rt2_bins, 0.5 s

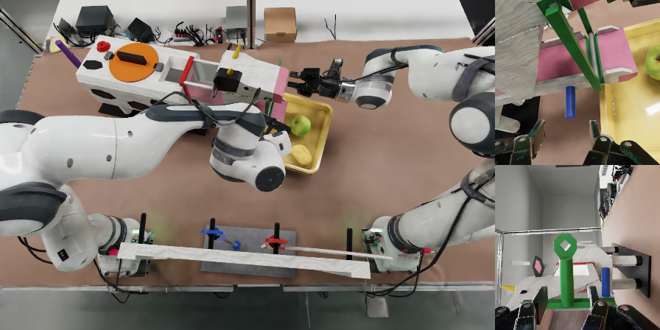R 544 -143 273, 25 97 0, -1 0 -100, 47. L 328 2 264, 70 9 -71, -26 -89 -37, 51. Camera -85 10 1040, 35 2 -94, 0 -100 -2

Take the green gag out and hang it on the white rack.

0 128 128 128 128 128 128 114 136 129 120 128 127 128 101
